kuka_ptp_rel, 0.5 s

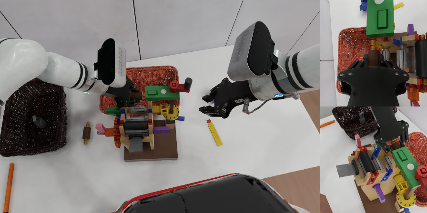R joints 45 77 -78 -118 -93 -106 186, 318 -120 339, 27 46 -85, 86 -51 0, 25. L joints -63 -80 122 65 81 66 -111, 436 44 237, 14 -53 -83, -95 16 -26, 26. Camera 112 38 792, 44 -10 -89, -21 -98 0

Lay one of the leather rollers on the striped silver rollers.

R: GRIP(25.5)
L: PTP_REL {A1 -0.82, A2 0.15, A3 1.00, A4 1.29, A5 1.41, A6 -0.30, A7 -2.27}
L: GRIP(20.4)
